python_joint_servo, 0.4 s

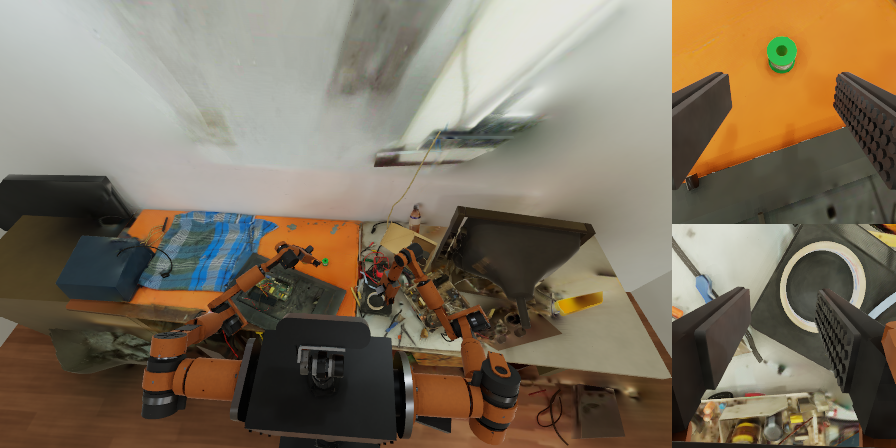R joints 145 -76 -127 -80 48 117 -74, 429 -203 143, -3 7 -100, 92 40 0, 38. L joints -120 -86 140 -83 -20 71 -11, 623 122 131, 38 -32 -87, -63 -78 1, 59. Camera -111 -28 1351, 62 4 -78, 6 -100 0
right.servo_j([2.535, -1.325, -2.218, -1.401, 0.837, 2.038, -1.289])
right.gripper.move(0.038)
left.servo_j([-2.096, -1.506, 2.437, -1.456, -0.351, 1.241, -0.194])
left.gripper.move(0.059)

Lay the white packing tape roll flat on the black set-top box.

right.servo_j([2.538, -1.326, -2.218, -1.404, 0.838, 2.043, -1.286])
right.gripper.move(0.040)
left.gripper.move(0.060)
